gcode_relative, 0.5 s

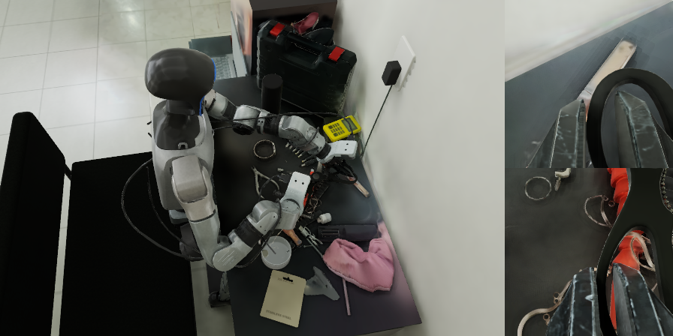R 275 -102 59, 41 60 -69, 84 -55 2, 6. L 445 -53 60, 70 -41 -58, -50 -86 1, 10. Camera 55 -587 1056, 9 51 -85, 98 -18 0

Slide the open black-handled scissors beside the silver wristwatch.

T1 G91 G1 X2.4 Y0.6 Z-0.2 A0.0 B0.0 C-0.2 S0.0
T2 G91 G1 X1.9 Y4.3 Z-0.7 A0.2 B-0.2 C2.3 S0.0
